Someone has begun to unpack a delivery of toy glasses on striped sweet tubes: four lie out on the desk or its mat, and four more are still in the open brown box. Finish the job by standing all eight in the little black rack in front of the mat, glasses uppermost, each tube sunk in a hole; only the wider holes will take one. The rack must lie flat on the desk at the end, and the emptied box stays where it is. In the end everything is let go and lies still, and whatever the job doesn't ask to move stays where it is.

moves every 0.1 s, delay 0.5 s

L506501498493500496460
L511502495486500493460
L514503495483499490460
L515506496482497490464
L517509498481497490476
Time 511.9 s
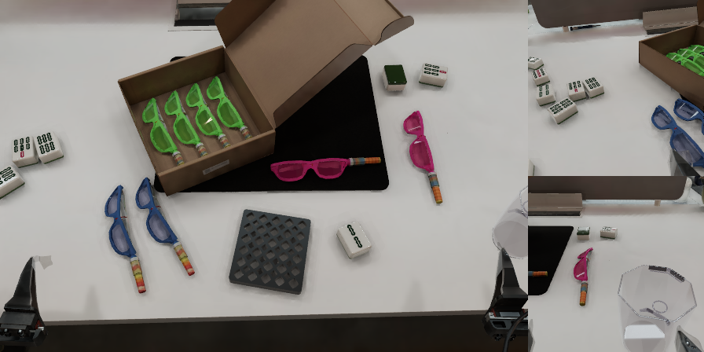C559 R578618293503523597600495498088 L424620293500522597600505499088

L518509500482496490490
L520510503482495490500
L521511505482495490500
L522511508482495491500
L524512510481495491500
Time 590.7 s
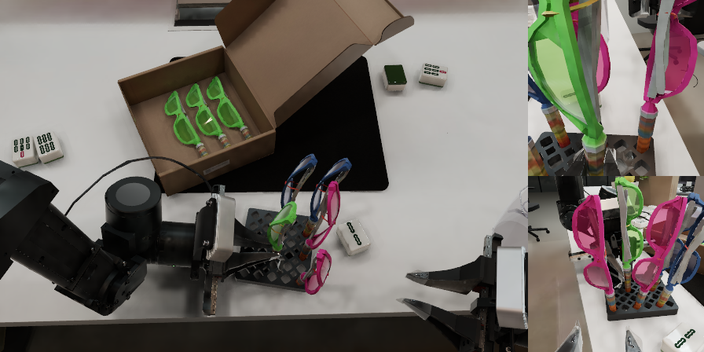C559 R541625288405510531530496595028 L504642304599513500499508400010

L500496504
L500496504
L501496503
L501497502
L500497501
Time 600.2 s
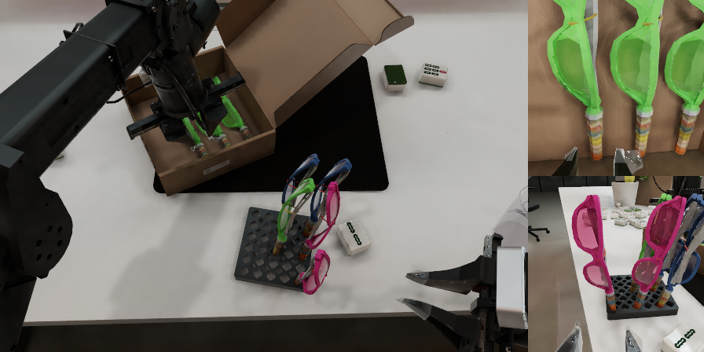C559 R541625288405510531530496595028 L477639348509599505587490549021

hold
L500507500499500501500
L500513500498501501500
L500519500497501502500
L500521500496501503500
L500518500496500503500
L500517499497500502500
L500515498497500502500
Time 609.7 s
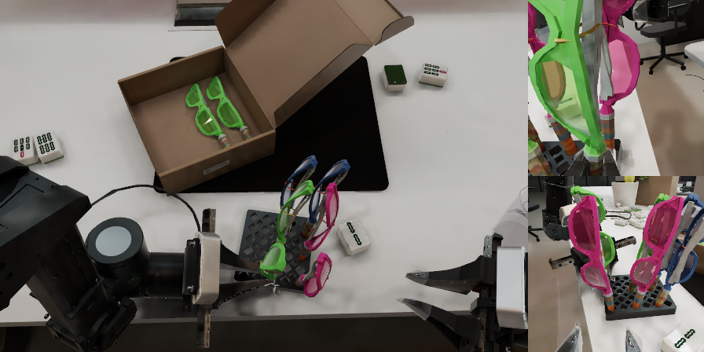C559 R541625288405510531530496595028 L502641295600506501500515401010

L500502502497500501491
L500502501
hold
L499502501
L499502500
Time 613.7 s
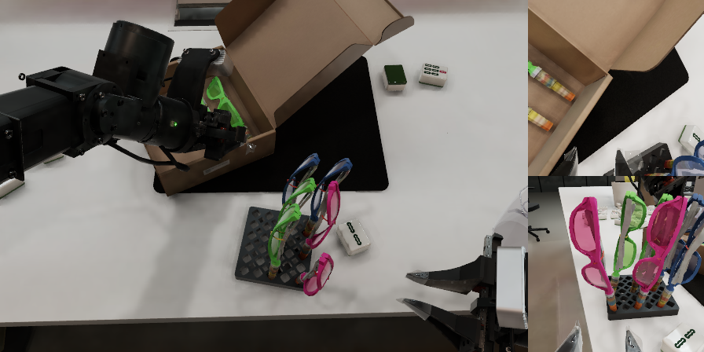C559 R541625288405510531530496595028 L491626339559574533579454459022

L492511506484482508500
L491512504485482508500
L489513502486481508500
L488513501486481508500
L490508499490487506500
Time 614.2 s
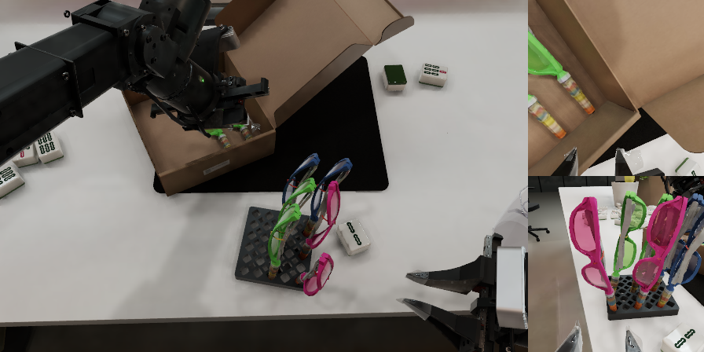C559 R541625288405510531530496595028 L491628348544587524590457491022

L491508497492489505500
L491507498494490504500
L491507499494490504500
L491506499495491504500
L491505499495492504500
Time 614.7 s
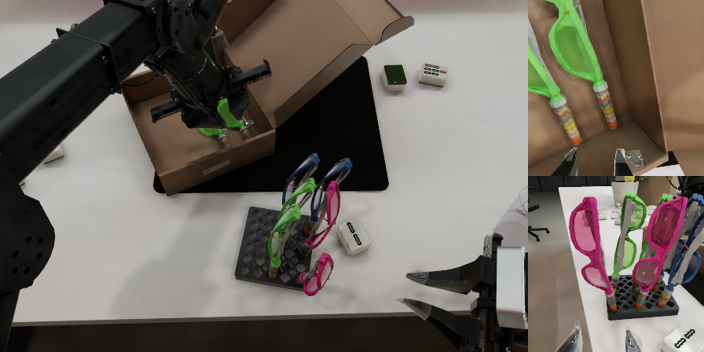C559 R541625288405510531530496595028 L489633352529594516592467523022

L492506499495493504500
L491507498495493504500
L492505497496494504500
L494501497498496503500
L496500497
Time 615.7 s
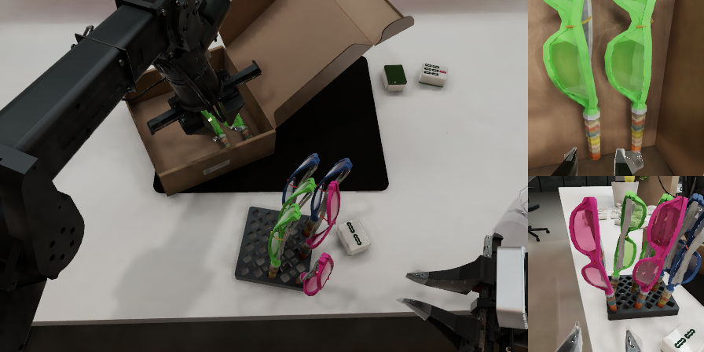C559 R541625288405510531530496595028 L485639353520597510586478546022

L499498499
hold
hold
hold
L501506500499500498500
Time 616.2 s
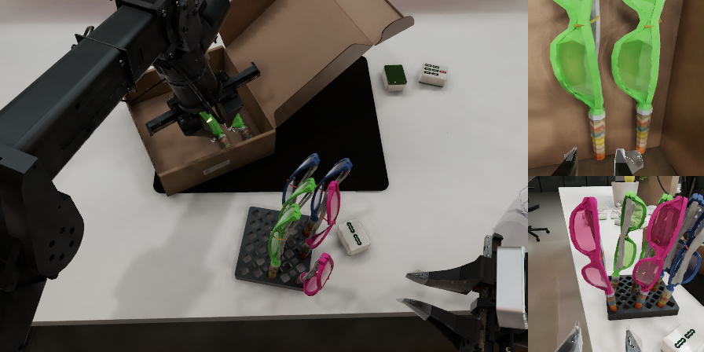C559 R541625288405510531530496595028 L484639352519598510586479547022

L501512500497500496500
L503516501497501495500
L503518502497501495500
L505520501496501496500
L505519500496501496500
L504516500497501496500
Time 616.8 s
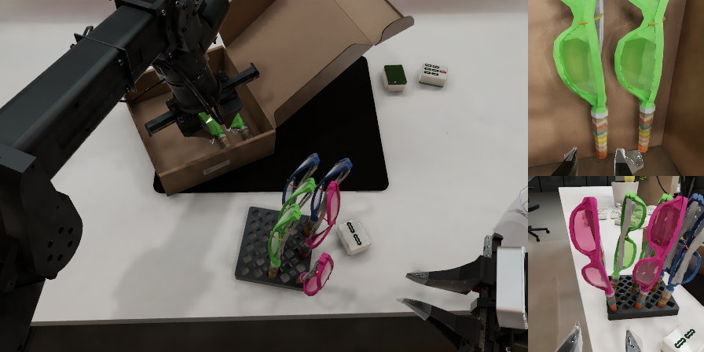C559 R541625288405510531530496595028 L484639352519598509586479547022

L504513501498501496500
L503512501498501498500
L503511500
L502508499499501499478
L502506499499501499478
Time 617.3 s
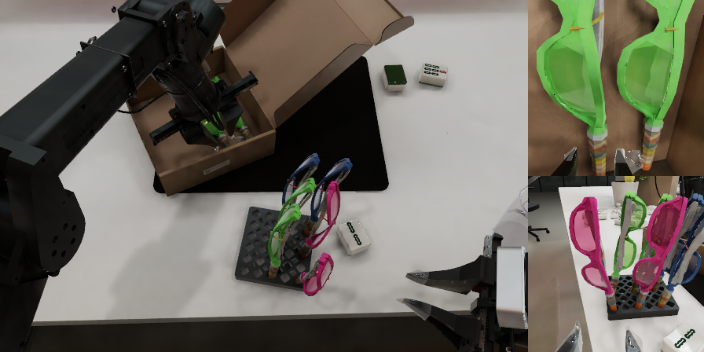C559 R541625288405510531530496595028 L485645352525597505584476548022

L502505499499501499490
L502504499499501499491
L500498499503502501491
L499492499507503503491
L496481501513504506491
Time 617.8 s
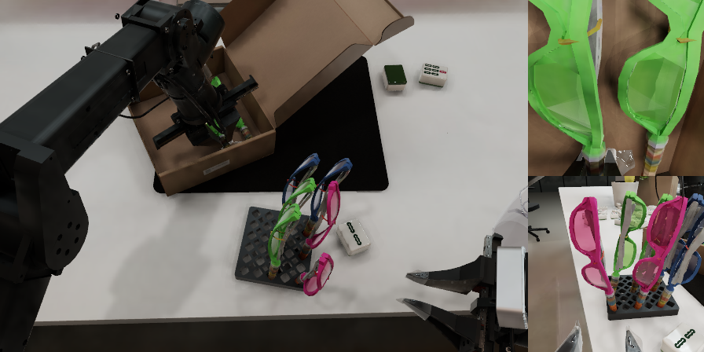C559 R541625288405510531530496595028 L486648353527596504584475549010

L497472504518505506491
L497469506522506506491
L495470507522506506491
L495471508523507506491
L496471508523508505491
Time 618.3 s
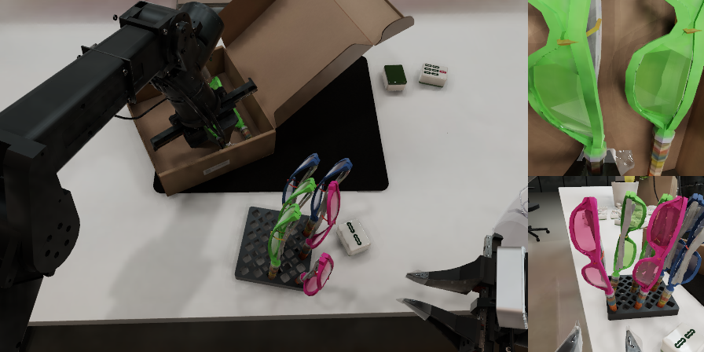C559 R541625288405510531530496595028 L484646352524597507585476546009

L497472507523508504491
L498472507523509504491
L498474505523510503491
L499475503523510502491
L501478501522511500491
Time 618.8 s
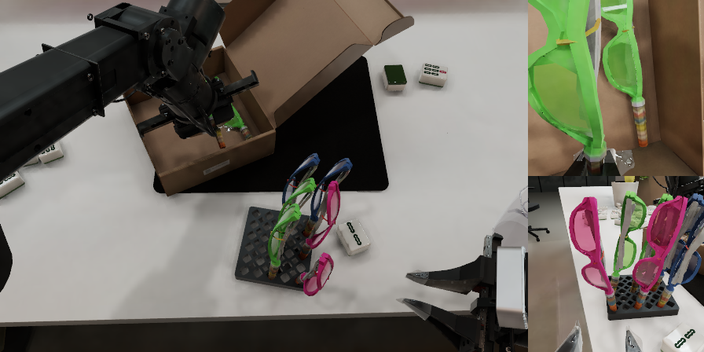C559 R541625288405510531530496595028 L482633351517593533592473530009

L502479499522512499491
L503482495521514498491
L505483493521515497491
L507487489520516496491
L507490486519516496491
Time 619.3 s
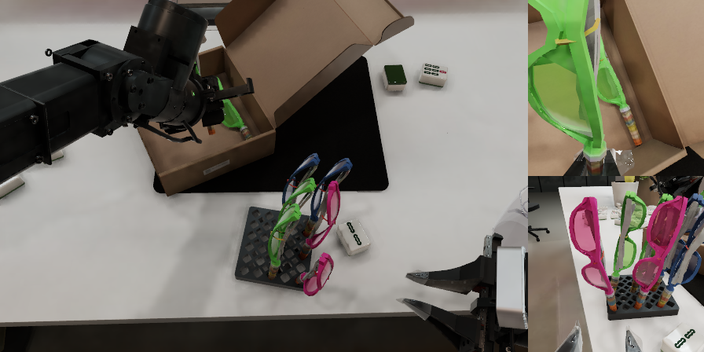C559 R541625288405510531530496595028 L480624350519579558596472507009

L507493483518517496491
L508495481518518495491
L509498478518519495491
L509500476518519495491
L510501475517519495491
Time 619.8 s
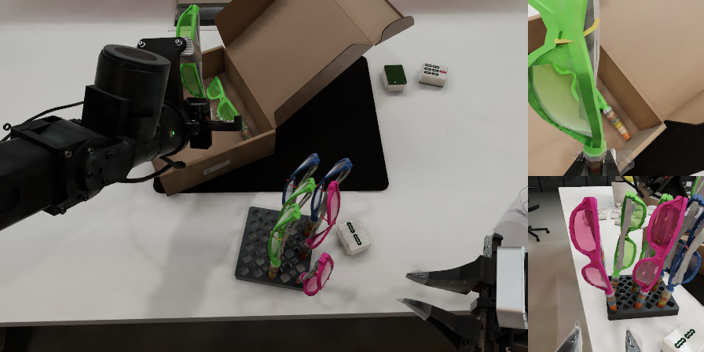C559 R541625288405510531530496595028 L481620343535561571593471478009

L509502474517519496491
L509504474517520496491
L509508474517520497491
L510510474516520498491
L510510475517520498491
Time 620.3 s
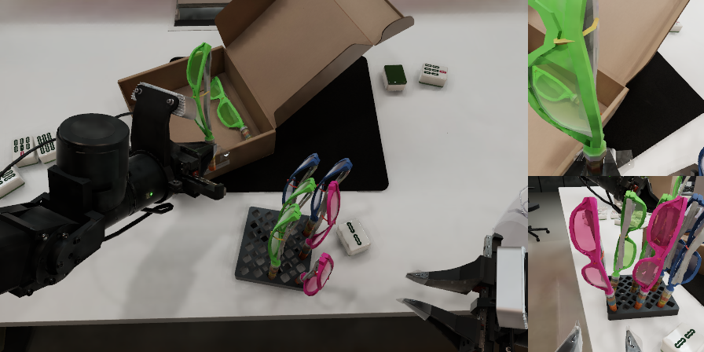C559 R541625288405510531530496595028 L483623331558543570582474448010

L510510477517520498491
L509510478518519498491
L506503486513512498491
L506502488513512498491
L507504488513513499491
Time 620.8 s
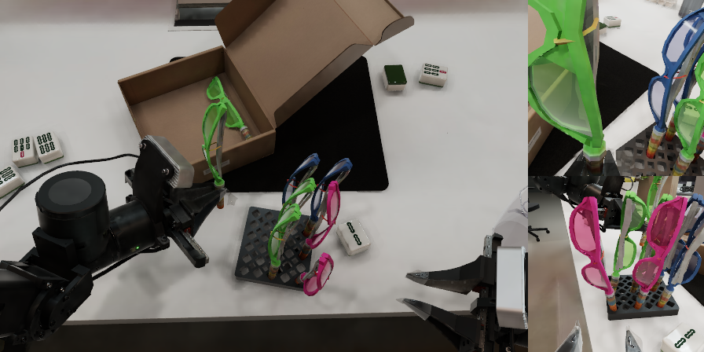C559 R541625288405510531530496595028 L486629318578527556561484423010

L506506488511512499491
L507503490511511499491
L506503492511510499491
L506504492511509499491
L505503493509508499491
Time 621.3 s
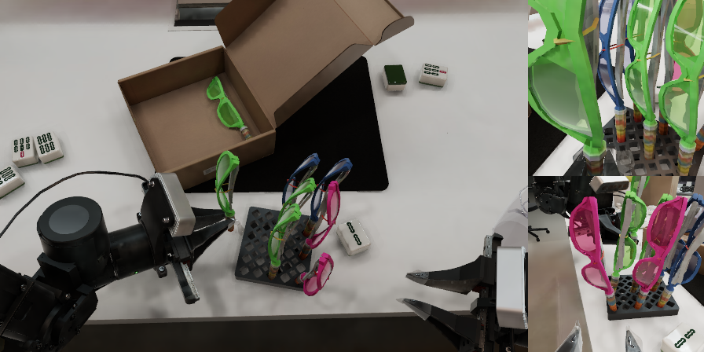C559 R541625288405510531530496595028 L489634311590517541542499409010

L505502494509508499491
L506502493509508499491
L506503493509508499491
L505502494507506499491
L503501496505504499491
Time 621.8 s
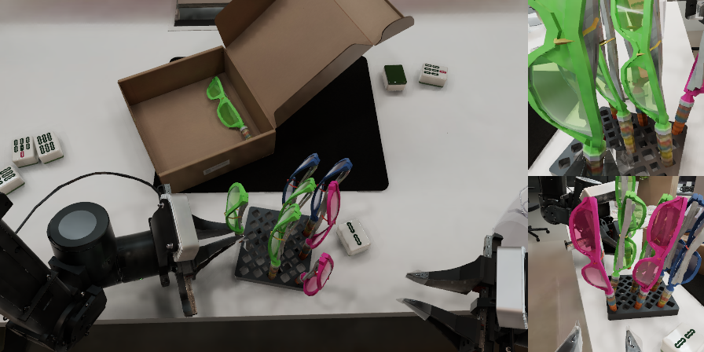C559 R541625288405510531530496595028 L492637308595512529528511405010

L501500497503502500491
L500500497
L500500497
L500500497
L500500498
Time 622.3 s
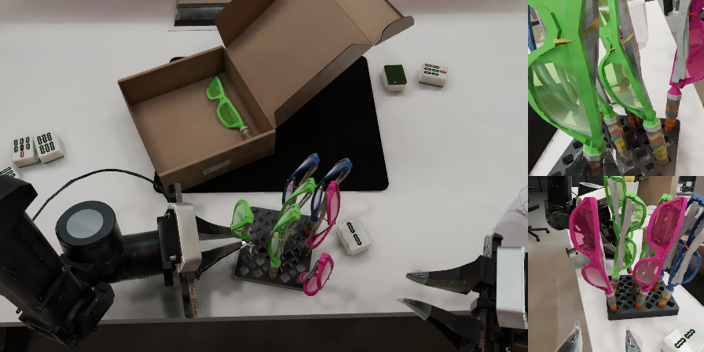C559 R541625288405510531530496595028 L494638307597508522520520404010

hold
hold
hold
hold
L501503500
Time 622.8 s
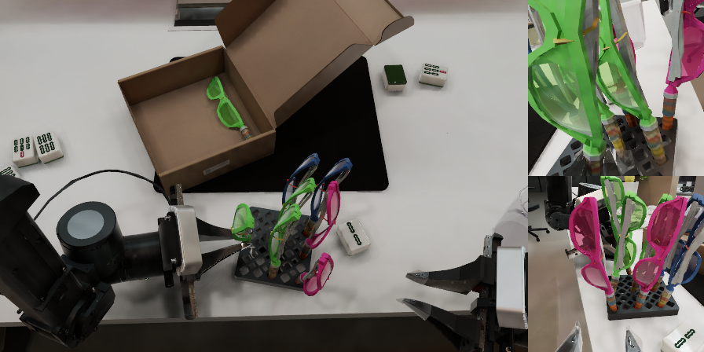C559 R541625288405510531530496595028 L494639306597508521519522404010

L501505500
L502506501
L502505501
L501505501
L500504501
L500503501
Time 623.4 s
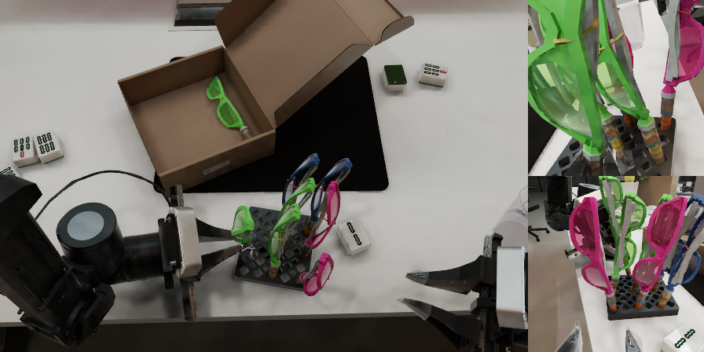C559 R541625288405510531530496595028 L494639306598508520518522404010

L499502500
L499501499
L499501499
L500502499
L500502499
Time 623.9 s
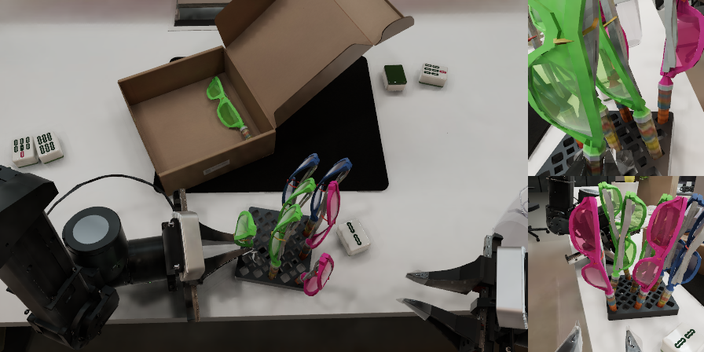C559 R541625288405510531530496595028 L494641306598508520518523404010

L500503501495499501491
L500504503491499502491
L500505505487499502491
L500505506485499503491
L500505506483499503491
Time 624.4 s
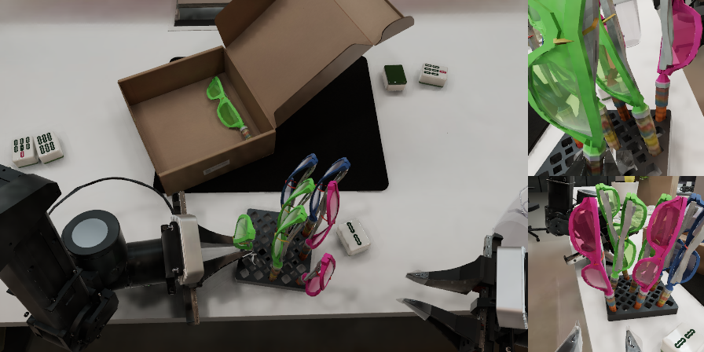C559 R541625288405510531530496595028 L494642305598508520518523404010

L500505506483498504491
L500504506487499503491
L500503506490499503491
L499502504494499502491
L499501503497499501491
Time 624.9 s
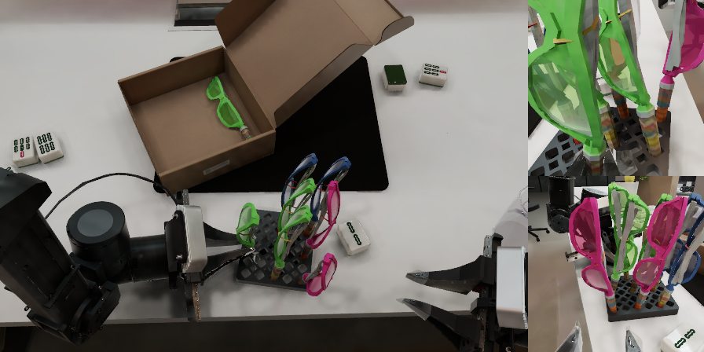C559 R541625288405510531530496595028 L495642306598512519517511402010

L499500502
L499500502
L499500502
L499500502
hold
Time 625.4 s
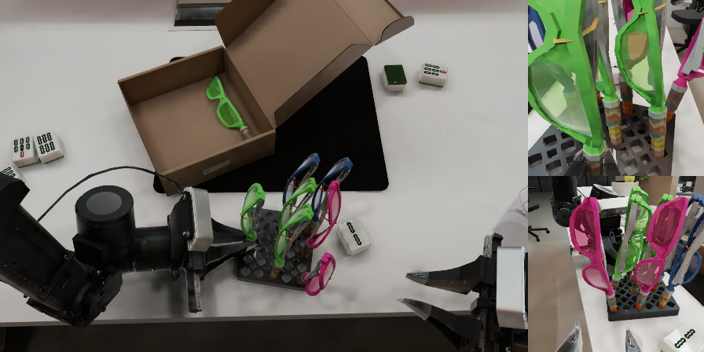C559 R541625288405510531530496595028 L495643308597518517518498402010

hold
hold
hold
L500500501500499500519
L500500501500499500519
L499500500500500500515
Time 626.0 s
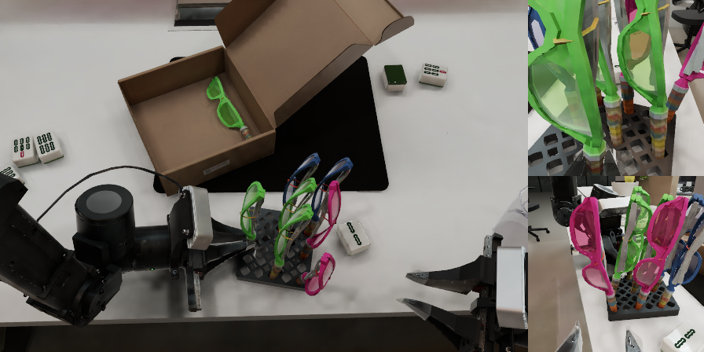C559 R541625288405510531530496595028 L495643308597518517518497402010

L498499498
L492498497
L487496496
L484492493496497502500
L484489491492492504500
L484488495488488506500
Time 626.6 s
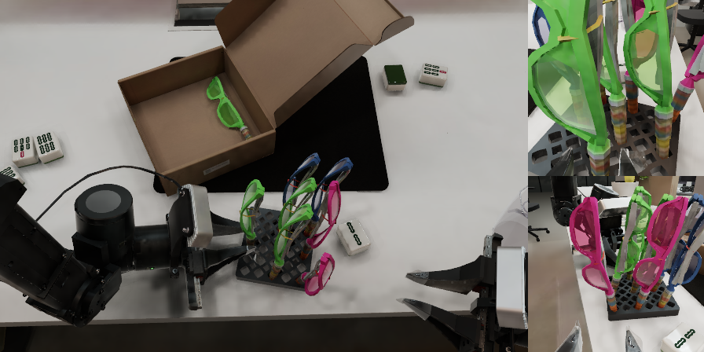C559 R541625288405510531530496595028 L495644309596519519520496402027

L483491499485486507500
L483492505483485507494
L485493508482485507494
L487493513482485507500
L489493516482486506500
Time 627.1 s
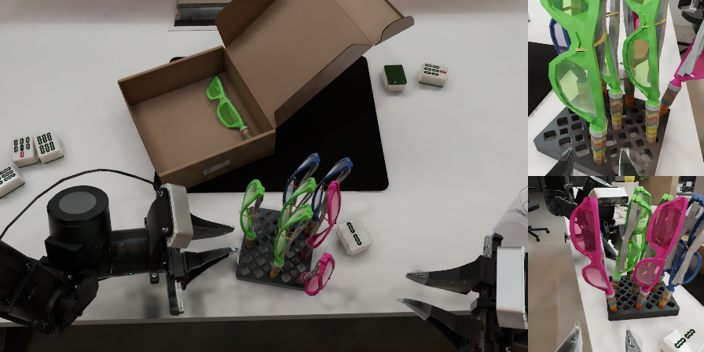C559 R541625288405510531530496595028 L488639306594523524526491404027

L491493520481486506500
L493493522481487506500
L495492525481487506500
L497493526481487507500
L500494528481487507500
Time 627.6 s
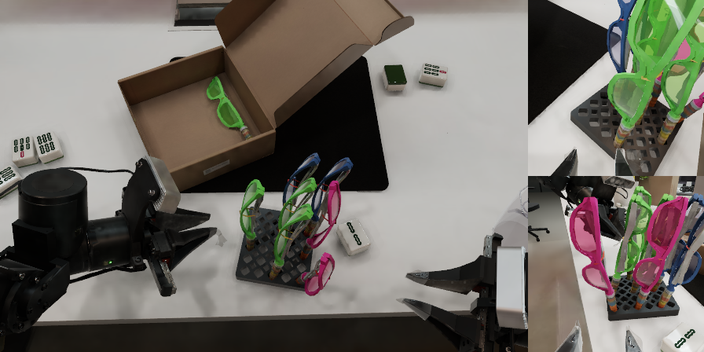C559 R541625288405510531530496595028 L482633310584539537549474417022

L502496528480488507500
L505497528480488506500
L506498528480487506500
L508500526480487506500
L508500525481487506500
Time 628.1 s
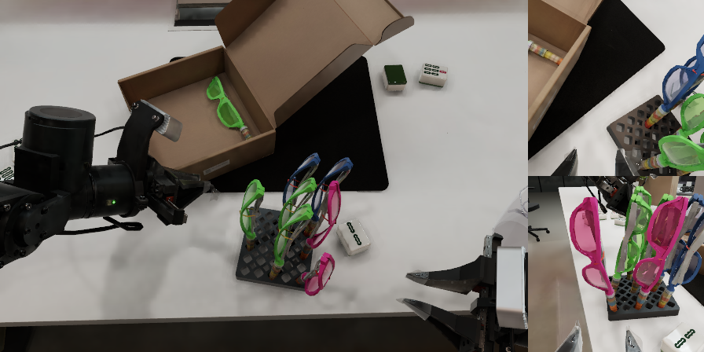C559 R541625288405510531530496595028 L479627323571557541568459439022

L509503523481487505500
L509504521481487505500
L510507517481486505500
L509509514481485504500
L509513511481485504500
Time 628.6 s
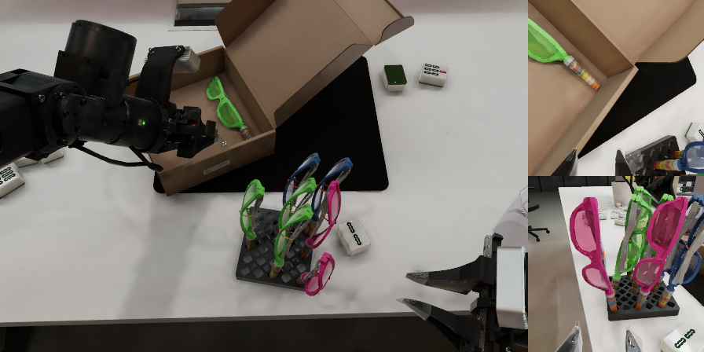C559 R541625288405510531530496595028 L482624339558573536581452466022

L508515509482484503500
L506518505483483503500
L505517502484484502500
L503512500489489502500
L502511499491491501500
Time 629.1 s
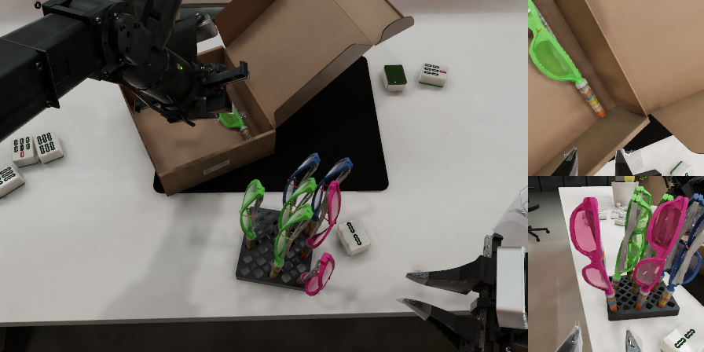C559 R541625288405510531530496595028 L487625351547585526588452497022

L502510500493492501500
L503510500493493501500
L502509499494494501500
L502508498494494501500
L502509499494494501500
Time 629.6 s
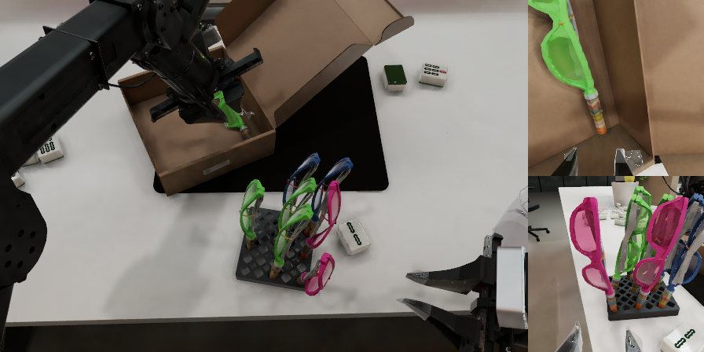C559 R541625288405510531530496595028 L489632354540590516587457526022

L502510499494494501500
L501508498495496501500
L500504497497498500500
L500501498
L501500498
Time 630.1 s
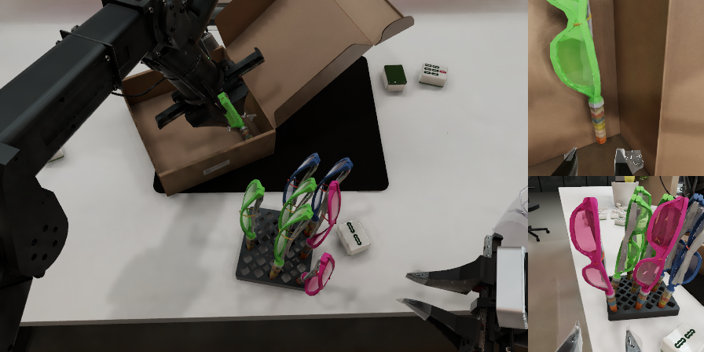C559 R541625288405510531530496595028 L490635355538592513583460539022

L502497499
L502497499
L502498499
hold
hold
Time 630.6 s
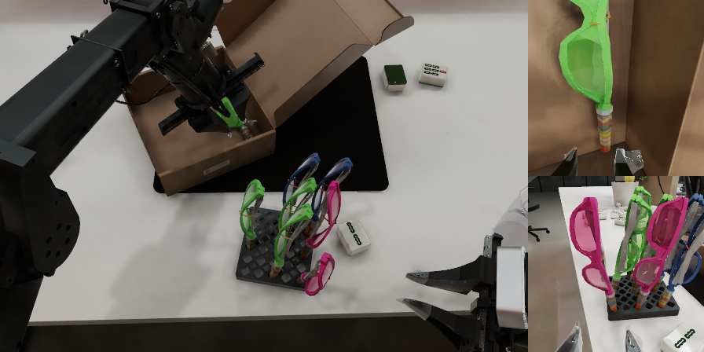C559 R541625288405510531530496595028 L490638355536593510582463545022

hold
hold
hold
L503507500
L506513501
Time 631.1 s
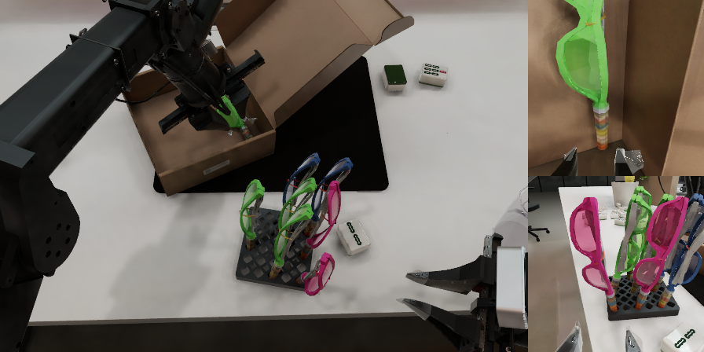C559 R541625288405510531530496595028 L490637355537592510581463545022

L507518502499500500500
L507519502
L506517503499500499500
L506513504
L505512503499501499500
L504510503
L503507501
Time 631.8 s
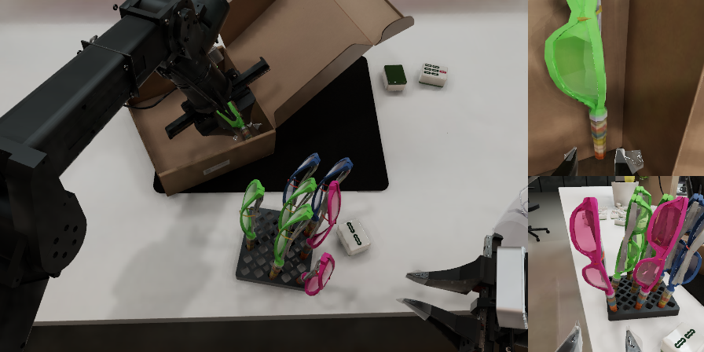C559 R541625288405510531530496595028 L492642355537593509581463545022

L501506500
L501506500500500500478
L501506500500500500478
L502504500500500500490
L502504500500500500491
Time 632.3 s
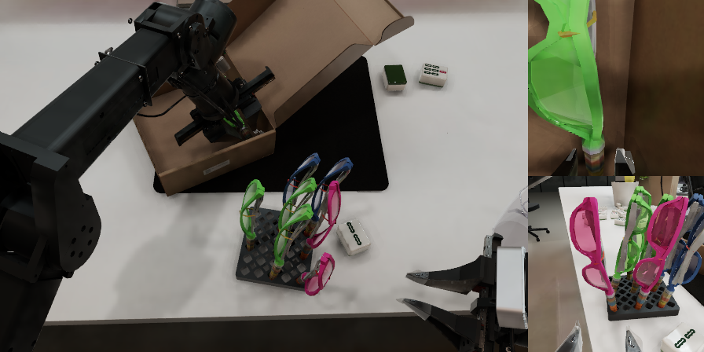C559 R541625288405510531530496595028 L495647356538592508581463545022

L500501500502502501491
L497499499505505501491
L494494498508508502491
L491490497510510503491
L487484499514512503491
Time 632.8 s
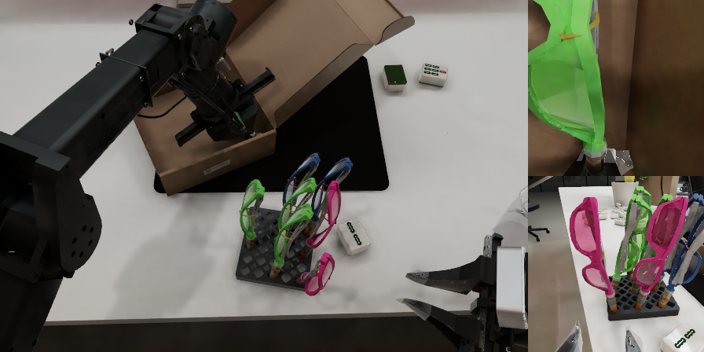C559 R541625288405510531530496595028 L495647356538592508581463545010

L486478502518514502491
L486474504521515501491
L484473504521515501491
L484473504521515501491
L484472503522514500491
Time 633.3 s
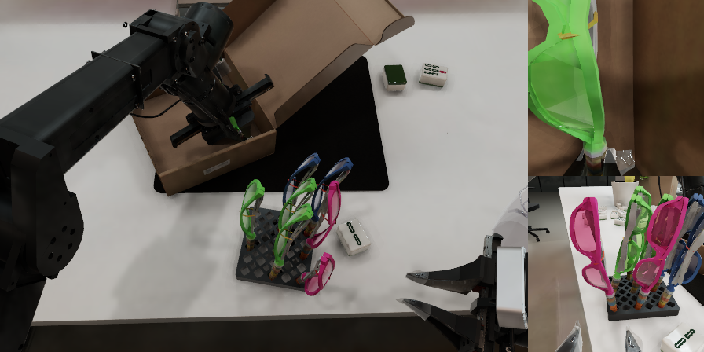C559 R541625288405510531530496595028 L493646354538592511585461535010

L485472502522514500491
L486471502522514499491
L487471499522514498491
L487471497522513497491
L489472493522513496491
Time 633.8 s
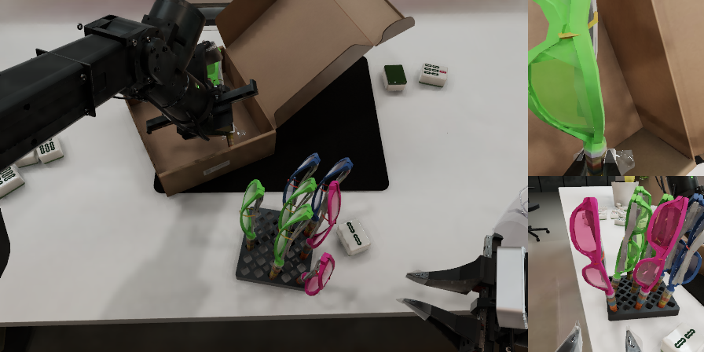C559 R541625288405510531530496595028 L486637351541588525590457504010

L490473491523513495491
L492476485523513494491
L493477482523513493491
L496481476522513492490
L497486472522513492491
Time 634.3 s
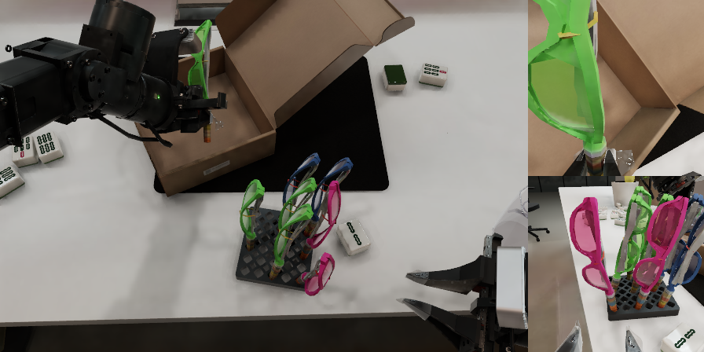C559 R541625288405510531530496595028 L479627348549577541587458474010

L501492468521514492491
L503495467520514492490
L503494479515510494490
L504497480515510495491
L506501475516511495491
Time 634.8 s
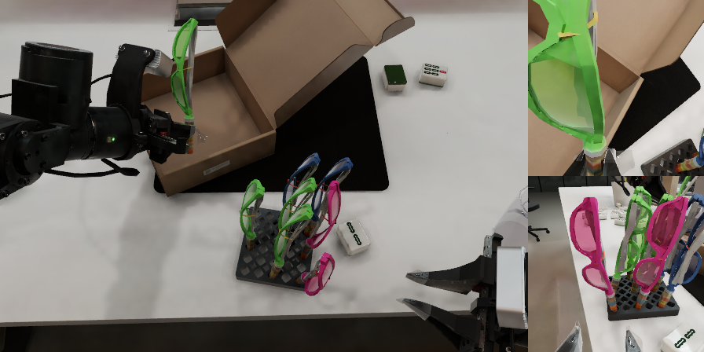C559 R541625288405510531530496595028 L475621336564558550576462447010

L506502477513510496491
L508501478515511496490
L509504474518513495491
L508504479514511497491
L509505482514511497490
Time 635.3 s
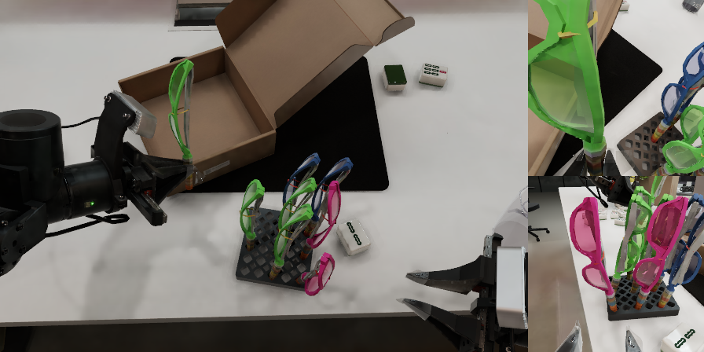C559 R541625288405510531530496595028 L476622322577541549562469428010

L512508479517513497490
L515513474518516496490
L516510477520517496491
L510503488515511497490
L509503490514510498490
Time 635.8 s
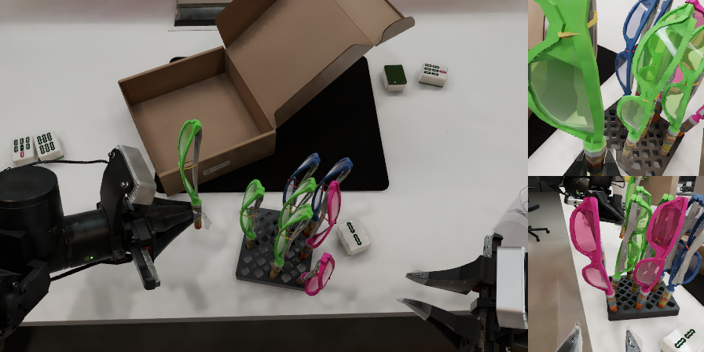C559 R541625288405510531530496595028 L479627311587528541547480414010

L511505490514510498490
L510506490513510498491
L509503493512509498490
L509503495511508498490
L508503496510507498490
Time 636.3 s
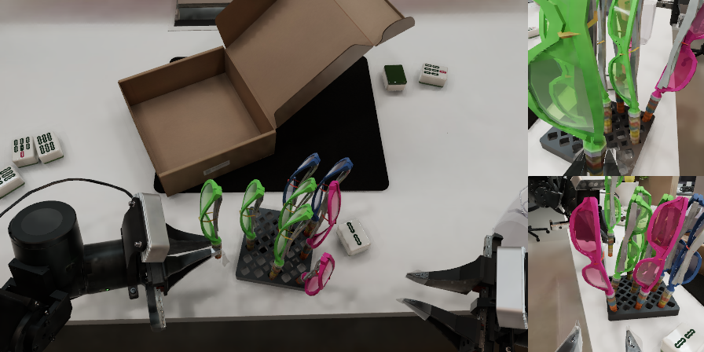C559 R541625288405510531530496595028 L485633302595518527528497404010

L506503496509507498491
L503501498506504499491
L504501498505504499490
L505502497506505499491
L506503497507506499491
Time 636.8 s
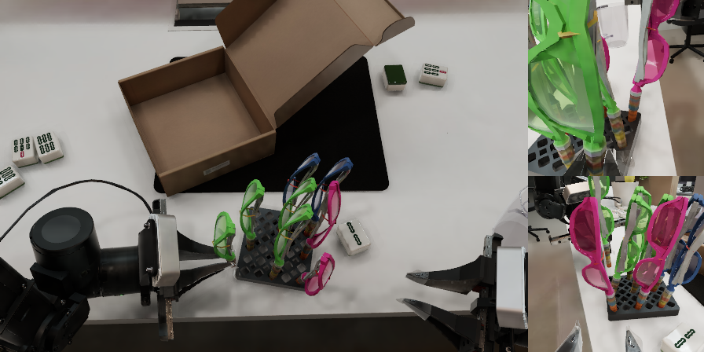C559 R541625288405510531530496595028 L489637299598513516515511402010

L504502498506504499491
L502500499504502499490
hold
hold
hold
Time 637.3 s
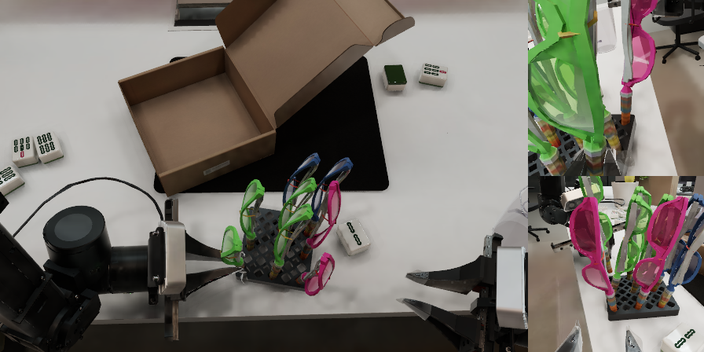C559 R541625288405510531530496595028 L491638298599511509507518402010

hold
hold
hold
hold
hold
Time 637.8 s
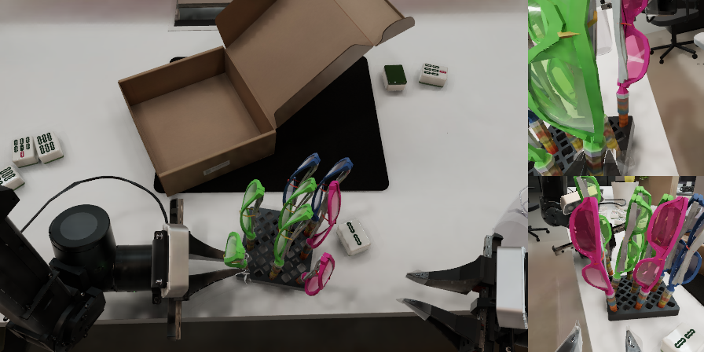C559 R541625288405510531530496595028 L492638298599510507505521402010

L500503500
L500506500
L500508500
L501507500
L500505500
L500504501
